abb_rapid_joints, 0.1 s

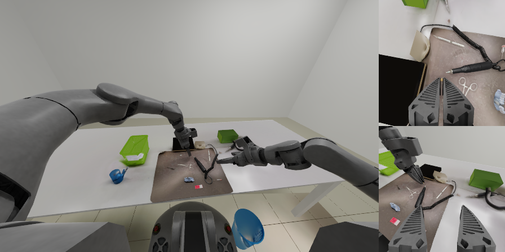R joints -87 -63 12 -136 75 -59 -11, 344 -200 114, 61 36 -71, 51 -86 0, 118. L joints -24 14 121 -63 -69 41 -37, 456 21 32, 8 -24 -97, -96 -29 0, 7. Base. Camera -122 25 609, 87 0 -50, 0 -100 0
T_ROB_R: MoveAbsJ [-86.5,-62.8,11.8,-136.0,75.1,-58.7,-11.3], vmax, fine, tool0;
T_ROB_R: g_MoveTo 118.3;
T_ROB_L: MoveAbsJ [-24.2,14.5,121.3,-62.9,-68.9,40.9,-36.8], vmax, fine, tool0;
T_ROB_L: g_MoveTo 7.3;
Set_base [0.0,0.0,0.0];

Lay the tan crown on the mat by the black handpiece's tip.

T_ROB_L: MoveAbsJ [-23.6,14.2,121.3,-61.9,-68.7,40.4,-37.0], vmax, fine, tool0;
T_ROB_L: g_MoveTo 3.6;
Set_base [-0.1,0.0,0.0];
